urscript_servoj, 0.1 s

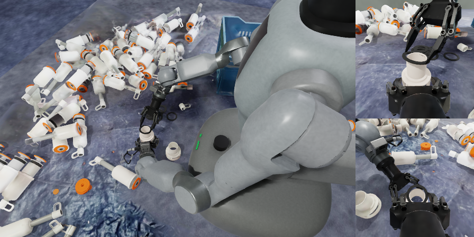R joints -34 65 -13 62 0 -9 -49, 491 -46 99, 18 67 -72, 97 -26 1, 62. L joints 40 -81 7 -35 -2 -15 31, 492 -43 17, 43 -73 -53, -86 -50 0, 80. Camera 120 460 1028, 21 -55 -81, -94 -35 0
servoj([-0.6018, 1.1264, -0.2250, 1.0764, -0.0051, -0.1562, -0.8592]) # right
rq_move(92) # right
servoj([0.6993, -1.4207, 0.1303, -0.6055, -0.0403, -0.2698, 0.5374]) # left
rq_move(44) # left

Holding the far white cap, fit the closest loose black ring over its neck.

servoj([-0.5917, 1.1401, -0.2372, 1.0587, -0.0200, -0.1724, -0.8561]) # right
rq_move(128) # right
rq_move(69) # left
